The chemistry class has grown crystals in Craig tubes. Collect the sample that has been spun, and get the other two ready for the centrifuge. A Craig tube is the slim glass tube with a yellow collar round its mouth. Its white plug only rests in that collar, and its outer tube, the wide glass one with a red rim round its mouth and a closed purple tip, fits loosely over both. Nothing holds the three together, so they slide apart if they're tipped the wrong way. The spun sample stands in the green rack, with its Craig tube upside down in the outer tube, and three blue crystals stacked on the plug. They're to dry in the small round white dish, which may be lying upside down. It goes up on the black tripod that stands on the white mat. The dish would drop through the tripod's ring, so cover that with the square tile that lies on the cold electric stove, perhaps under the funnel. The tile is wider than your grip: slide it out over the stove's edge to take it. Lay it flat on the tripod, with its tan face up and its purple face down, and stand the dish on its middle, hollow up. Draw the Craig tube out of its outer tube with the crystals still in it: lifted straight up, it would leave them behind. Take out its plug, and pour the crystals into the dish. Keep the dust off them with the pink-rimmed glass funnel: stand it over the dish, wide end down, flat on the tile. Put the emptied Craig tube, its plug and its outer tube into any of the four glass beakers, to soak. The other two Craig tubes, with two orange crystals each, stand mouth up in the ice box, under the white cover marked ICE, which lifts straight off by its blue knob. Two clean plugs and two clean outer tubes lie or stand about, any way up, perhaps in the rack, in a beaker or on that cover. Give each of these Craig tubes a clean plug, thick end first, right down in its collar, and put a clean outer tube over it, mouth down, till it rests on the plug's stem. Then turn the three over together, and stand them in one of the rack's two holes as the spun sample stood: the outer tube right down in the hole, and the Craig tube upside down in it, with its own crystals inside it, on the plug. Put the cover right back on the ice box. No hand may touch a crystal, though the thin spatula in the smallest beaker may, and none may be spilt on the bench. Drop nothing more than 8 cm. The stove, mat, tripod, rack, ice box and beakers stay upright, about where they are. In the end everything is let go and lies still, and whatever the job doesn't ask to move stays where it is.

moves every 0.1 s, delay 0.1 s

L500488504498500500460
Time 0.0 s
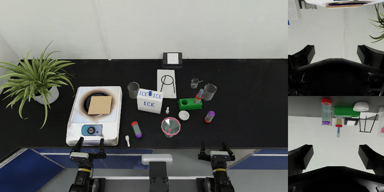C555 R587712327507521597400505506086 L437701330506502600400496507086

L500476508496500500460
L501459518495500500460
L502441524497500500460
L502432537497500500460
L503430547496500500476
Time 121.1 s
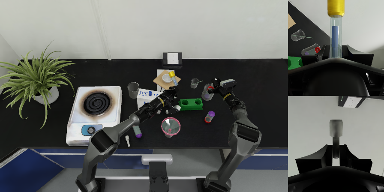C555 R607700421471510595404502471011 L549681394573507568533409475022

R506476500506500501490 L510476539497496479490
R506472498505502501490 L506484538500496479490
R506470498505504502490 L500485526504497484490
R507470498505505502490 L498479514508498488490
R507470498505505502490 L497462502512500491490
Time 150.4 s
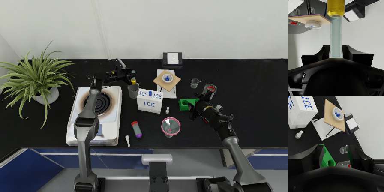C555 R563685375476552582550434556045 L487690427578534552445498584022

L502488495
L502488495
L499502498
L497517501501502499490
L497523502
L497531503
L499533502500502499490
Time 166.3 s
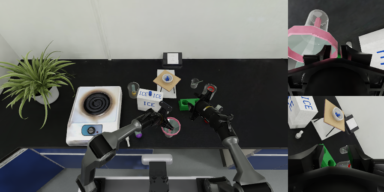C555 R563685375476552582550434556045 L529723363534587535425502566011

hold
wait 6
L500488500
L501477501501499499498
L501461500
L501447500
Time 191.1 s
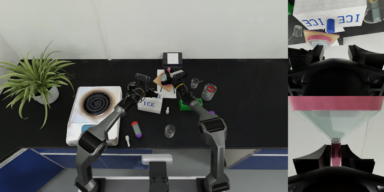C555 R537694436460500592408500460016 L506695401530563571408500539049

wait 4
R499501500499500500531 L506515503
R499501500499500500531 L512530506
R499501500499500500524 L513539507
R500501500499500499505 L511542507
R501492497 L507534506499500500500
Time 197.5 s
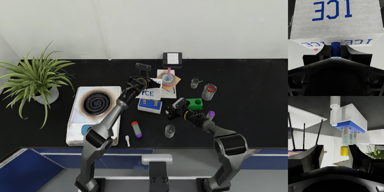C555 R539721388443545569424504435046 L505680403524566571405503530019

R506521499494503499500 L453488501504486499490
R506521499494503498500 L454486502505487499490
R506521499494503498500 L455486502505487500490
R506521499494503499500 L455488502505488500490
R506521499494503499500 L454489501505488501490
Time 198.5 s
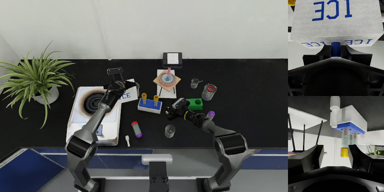C555 R539722388443545569424503435046 L468684401494569572401503490019

R505517499495502498500 L468493502504493504490
R505517499495502498500 L463495502504492505490
R505516499495502498500 L457497501504490505490
R505516499496502498500 L467495502504493505490
R505516499496502498500 L466495501504493505490
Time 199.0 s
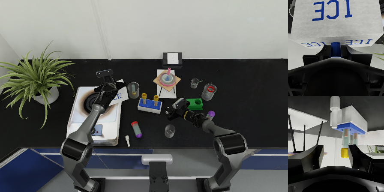C555 R539723388443545569424502435046 L454686400483569571403501475019

R505516499496502498500 L462496500503492506490
R505516499496502498500 L456499499503490506490
R505516499496502498500 L466497501503493506490
R505516499496502498500 L465498500503493506490
R505516499496502498500 L462498500503491507490
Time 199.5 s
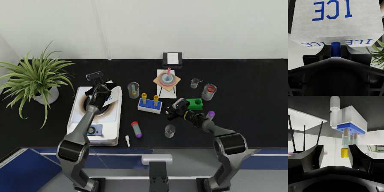C555 R539723388443546569424502435046 L440689399472568568407499463019

R505513499496502498500 L457500498502489507490
R504509499497501499500 L456504498502488507490
R502505499 L461506498501489507490
R502503499 L468506498501491507490
R501503499 L479502500501495506490
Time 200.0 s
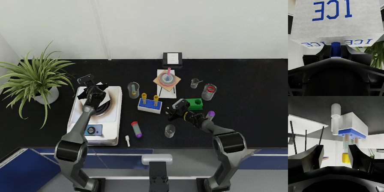C555 R540726388445548568423502436046 L426692397460567563415498448019

R501503499 L487505501501498506490
R501502499 L492508502500500506490
R501502499 L493509502500501506490
R501502499 L494508502499501506490
R501502499 L494505502499501506490
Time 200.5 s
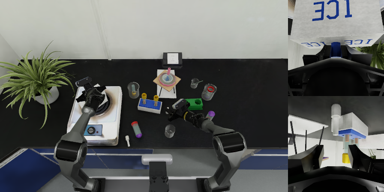C555 R540726388445548568423502436046 L423696396457565562417499444019

R501502499 L494507502498501506490
R501502499 L493510501498501506490
R501502499 L493512501497501506490
R501502499 L494514501497501506490
R501502499 L495514501496501506490
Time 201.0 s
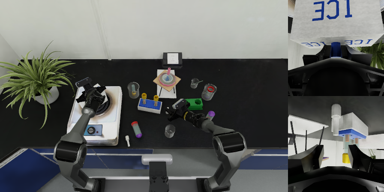C555 R540726388445548568423502436046 L423696397457564564417500445019

R500502499 L495513501496500506490
R500502499 L495514500496500506490
L494513500495500506490
L494513500495500506532
L494513500495501506532
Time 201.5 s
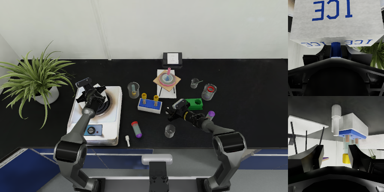C555 R540726388445549568423501436046 L423696397457563564417500444021

L494512500495500505525
L493512499495500506506
L492512498495499506500
L492512498495499505500
L492512498494499505500
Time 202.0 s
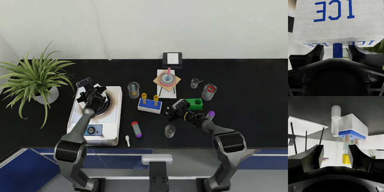C555 R540727388445549568423501436046 L423697397457562566416500446049

L493512498494499506500
L493511498494499506500
L493512498495499505500
L492512498494499505500
L492511498494499505500
L493511498494499506500
L493512498495499505500
L493512498495499505500
L492511498494499505500
L493511498494499505500
L493511498494499506500
L493512498495499505500
L493512498495499505500
L493511498494499505500
L493511498494499505500
L493512498494499506500
L493511498495499505500
L493511498495499505500
L492512498494499505500
L493512498494499505500
L493511498494499506500
L493511498495499505500
L493512498495499505500
L493512498494499505500
L493511498494499505500
R496510505 L497501492494499506500
R491520510501500500500 L502492485495499506500
R489523512 L505483479494501507500
R488517514503500500500 L510474476494503508500
R489508514504500501500 L510481479492510512500
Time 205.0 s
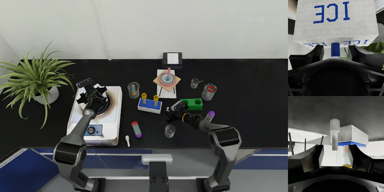C555 R538736390446551566422499437046 L425693392457564563416497446049

R489504513505500501500 L509491483489514515500
R491498510505499501500 L508500486488516516500
R493494507504499500500 L508507486487517517500
R494490506504499500500 L509509486487518517500
R495490505504499500500 L509509487487519517500
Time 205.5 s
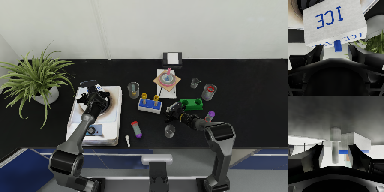C555 R537740392446551567422500437046 L430691386461566564409482463049

R496490504504499500460 L511510489487519517500
R496491504503499500460 L512511489488519517500
R496491504503499500470 L512511490488520516500
R496491504503499501489 L512512489489520516500
R496491504503499501490 L513513488488522517493
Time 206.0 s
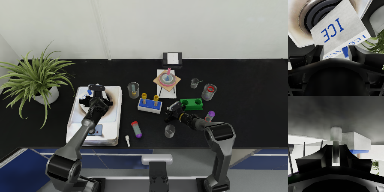C555 R537740392446550567422500437011 L434695381466569563408463490049

R496491504503499500490 L515515487487524518493
R496491504503499500490 L516516487486525519500
R496491504503499501490 L516517486486526520500
R496490504503499501490 L516518486486526519500
R496490504503499500490 L516519485487526519500
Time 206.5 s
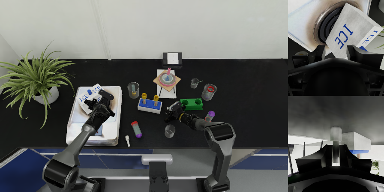C555 R537740392446550567422500437011 L441700374472573562419447525043

R496491504503499501490 L516519485487526519500
R496491504503499501490 L516519485487526519500
R496491504503499500490 L516519485487526519500
R496491504503499500490 L516520484487526519500
R496491504503499501490 L515520484486526519500
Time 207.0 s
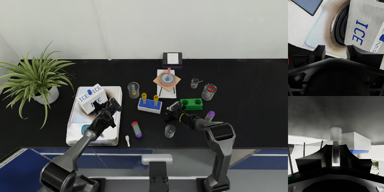C555 R537740392446550567422500437011 L447705367478577560445440558043

R496490504503499501490 L514520483486526519500
R496491504503499500490 L513521482486526519500
R496491504503499501490 L512522481486525519500
R496491504503499501490 L511522481486525519500
R496491504503499500490 L510522480486526519500
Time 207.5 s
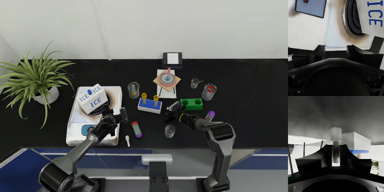C555 R537740392446550567422500437011 L455711360484582555486443581043

R496491504503499500490 L510522480486526519500
R496491504503499501490 L510522479486526520500
R496491504503499501490 L509522479486526520500
R496491504503499500490 L508523479486526520500
R496491504503499500490 L508523479486526520500
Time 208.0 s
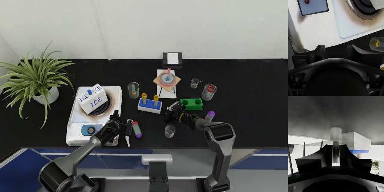C555 R537740392446550567422500437011 L460716354487585550522453585043

R496491504503499501490 L508524478486526520500
R496491504503499501490 L508523479487526519500
R496490504503499500490 L508522479488527519500
R496490504503499500490 L509521480488527518500
R496491504503499501490 L510520480489527518500
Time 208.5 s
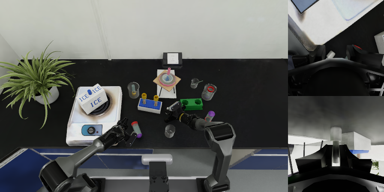C555 R537740392446550567422500437011 L467720346490588546562470572043

R496491504503499501490 L510520481489527518500
R496491504503499500490 L509520481490527518500
R496490504503499500490 L509520481490527518500
R496491504503499501490 L510520481490528518500
R496491504503499501490 L511520481491528517500
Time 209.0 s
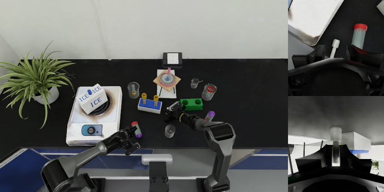C555 R537740392446550567422500437011 L474723341494590543586483549043

R496490504503499500490 L511520481492528517500
R496491504503499500490 L505518486493519514500
R496491504503499501490 L499515491494511511500
R496490504503499501490 L495514494495505509500
R496490504503499500490 L494513495496503508500
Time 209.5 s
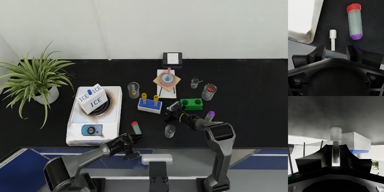C555 R537740392446550567422500437011 L478725337496591541597493525043

R496491504503499501490 L494513495496502508500
R496491504503499501490 L494512495496501508500
R496491504503499500490 L494512496496501508500
R496491504503499500490 L494512496496501508500
R496491504503499501490 L493512496496501508500
R496490504503499501490 L493512496496501508500
R496491504503499500490 L493512496496501508500
R496491504503499500490 L493512496496501508500
R496490504503499501490 L493512496496501508500
R496491504503499501490 L494509497497501507500
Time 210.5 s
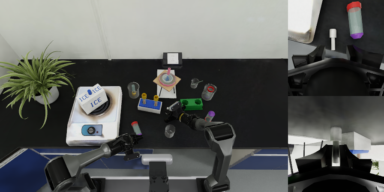C555 R537740392446550567422500437011 L479726337495592540597495524043

R496491504503499500490 L495505497498501505500
R496490504503499500490 L496502498499501503500
R496491504503499501490 L497501499
R496491504503499501490 L497501499
R496491504503499500490 L497501499
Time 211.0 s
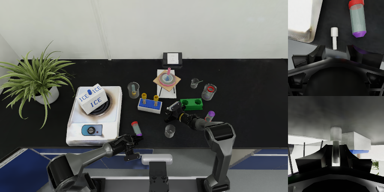C555 R537740392446550567422500437011 L478728336493592538597498523043

R496491504503499500490 L497501499
R496490504503499501490 L497501499
R496491504503499501490 L497501499
R496491504503499500490 L497501499
R496490504503499500490 L497501499
R496491504503499501490 L498501500
R496491504503499501490
R496490504503499500490
R496484504503499501490
R496477504503499501490
R497467504503499500490
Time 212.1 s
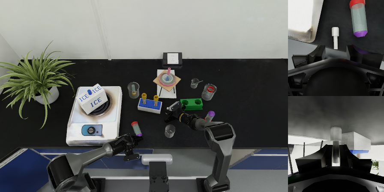C555 R537739392446551567422500437011 L478728336492592538597499523043

R498458504503500500490
R498451505504506496490
R498449506504511493490
R497441507504516488490
R496434508503519485490
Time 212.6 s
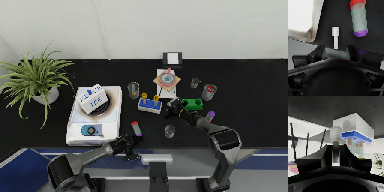C555 R536727393453553571418505442011 L478728336492592538597499523043

R496429511500519487490
R496445507499513491490
R492443505495511493490
R483447507490507499490
R476445510486504505490
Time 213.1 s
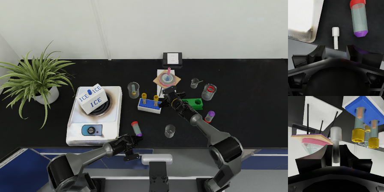C555 R532702398479561576408514463011 L478728336492592538597499523043

R470463508483499512490
R468479504481496515490
R472491503483494515490
R475496502483494516490
R484500501490495511490
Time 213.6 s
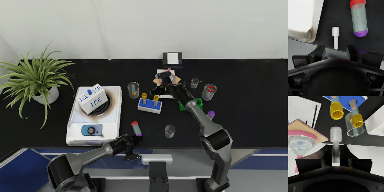C555 R521696401465573559408486462011 L478728336492592538597499523043

R492501499496496506490
R497495498501497502490
R499490497503498500490
R500488498503499500490
R500488498503499500490
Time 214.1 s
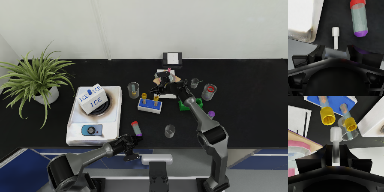C555 R518700402458575552411477462011 L478728336492592538597499523043

R500487497503499500490
R500488497503499500490
R499488497503499500490
R499487497503498500490
R499487497503498500490
R500487497503498500490
R500487497503498500490
R500487497503499500490
R499487497503499500490
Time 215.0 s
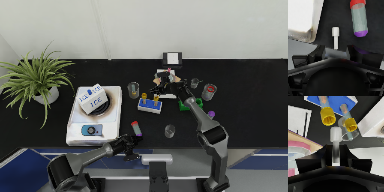C555 R518700402458575552411477462011 L478728336492592538597499523043

R499487497503499500490
R499487497503499500490
R499487497503499501490
R499487497503499501490
R499486497503499500490
R499486497503499500490
R499486497503499500490
R499486497503498500490
R499486497503498500490
R499486497503499500490
R499486497503499500490
R499486497503498500490
R499486497503498500490
R499485497503498500490
R499485497503498500490
R499486497503498500490
R499486497503498500490
R499485497503498500490
R499485497503498500490
R499486497503498500490
R499486497503498500490
R499485497503498500490
R499485497503498500490
R499486497503498500490
R499486497503498500490
R499486497503498500490
R499485497503498500490
R499486497503498500490
R499486497
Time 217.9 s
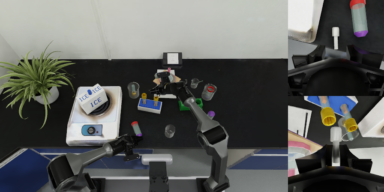C555 R518701402458575552411477461011 L478728336492592538597499523043

R499486497
R499486497
R499486497
R500486497
R499487497
R499490498
R499492499
R499493498
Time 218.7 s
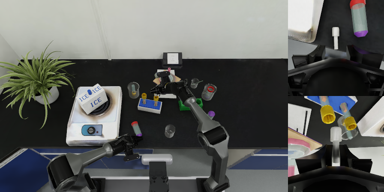C555 R518699402458574552411478460011 L478728336492592538597499523043

R499493498
R499494498
R499494498
R499494498
R499494498
R499494498
R500495499
R500497499
R499498499
R499498499
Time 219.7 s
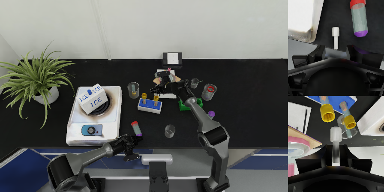C555 R518698402458574553411478460011 L478728336492592538597499523043

R499498499
R499498499
R499498499
R499498499
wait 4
R501502501
R501505501499501500490
R501507501
R501509501498501499490
R501512501
R502514501497501499490
R502516502496501499490
R502518502496501498490
R502520502496501498490
R502519502496501499490
R503518503496501499490
R503517503497501499490
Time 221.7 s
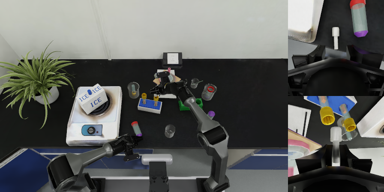C555 R518700402458575552411478460011 L478728336492592538597499523043

R503517504497501499490
R503516504497501499490
R503516505497501499490
R504515506497501499490
R504514506
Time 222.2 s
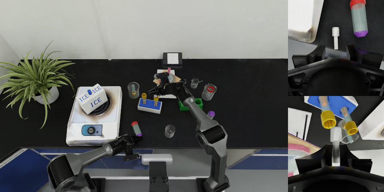C555 R518703402459576550411478461011 L478728336492592538597499523043

R504513505
R503512505
R503512505498501499490
R503512506
R503512506
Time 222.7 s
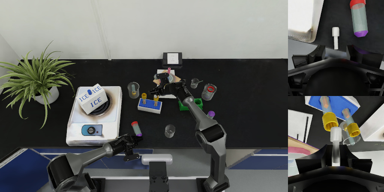C555 R518705403459577549411477461011 L478728336492592538597499523043

R504512504503502499490
R504511503507502498490
R503511501511502498490
R502508499513501497490
R501506498515500497490
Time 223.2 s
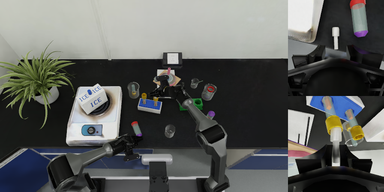C555 R518709403461574555410480462011 L478728336492592538597499523043

R501505499515501497490
R501505499515501498490
R501506498515501498490
R501506499510500499490
R501505501506500499490
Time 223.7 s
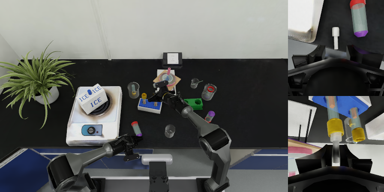C555 R518710402463563568409491459011 L478728336492592538597499523043

R501505502
R501505501
R501505501
R501505501
R501504501
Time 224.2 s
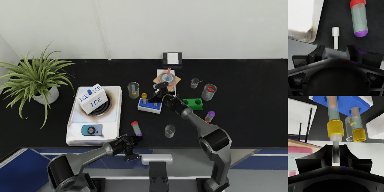C555 R518710402463562570409491460011 L478728336492592538597499523043

R501504501
R501505501
R501505501
R501504501
R501504501
R501504501
R501505501
R501505501
R501504501
R501504501
R500504501
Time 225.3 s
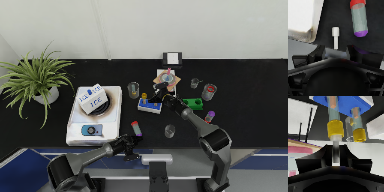C555 R518710402463561570409492460011 L478728336492592538597499523043

R500504501
R500503501
R501503501
R501504501
R501504501
R501504501
R501503501
R501503501
R501503501
R501503501
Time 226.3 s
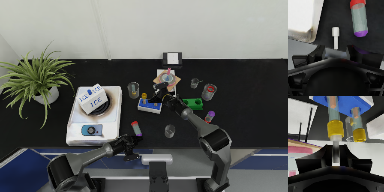C555 R518710402463561570409492459011 L478728336492592538597499523043

R501503501
R501503500
R501503500
R501503500500499499519 L499515501
R501502500500500499519 L499529502500499500500
R500502500500500499513 L499536503
